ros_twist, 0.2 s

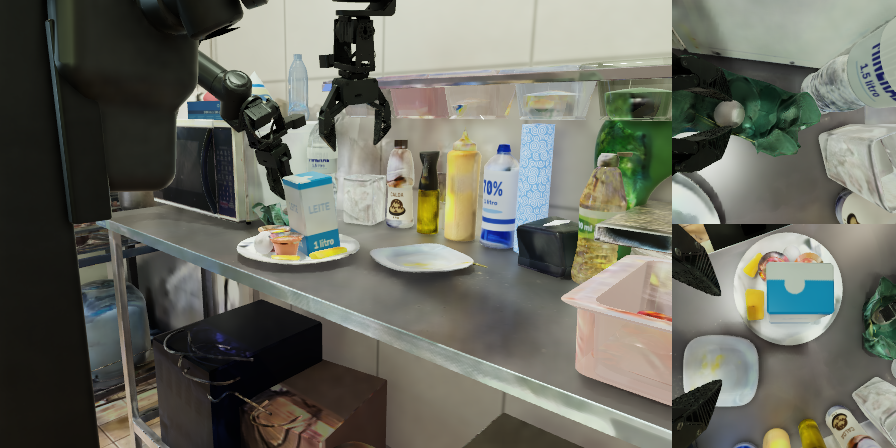R 392 -155 233, 17 12 -98, 93 -34 12, 95. L 480 183 89, 40 8 -91, 3 -100 -7, 32. Camera -396 -883 327, 69 69 -22, 71 -71 0

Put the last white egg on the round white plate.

right_twist: {linear: {x: 0.000, y: 0.000, z: 0.000}, angular: {x: 0.00, y: 0.00, z: 0.00}}
right_gripper: {position: 0.095}
left_twist: {linear: {x: 0.007, y: 0.003, z: -0.048}, angular: {x: 0.00, y: 0.00, z: 0.00}}
left_gripper: {position: 0.056}
